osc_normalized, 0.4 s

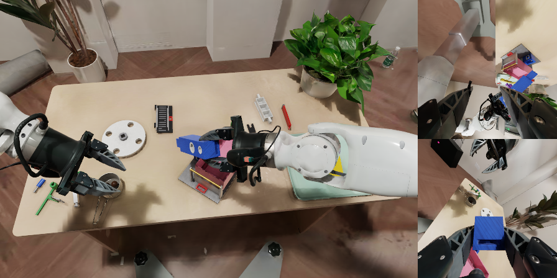R 412 5 257, 32 83 -46, 74 8 67, 40. L 331 199 284, -16 -75 -64, 98 -4 -20, 53. Camera 83 16 816, 53 -2 -85, -5 -100 0

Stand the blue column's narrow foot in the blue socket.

[0.153, 0.034, -0.017, -0.060, 0.223, -0.235, 1.00, 0.208, -0.008, -0.261, 0.007, 0.133, 0.261, -0.31]
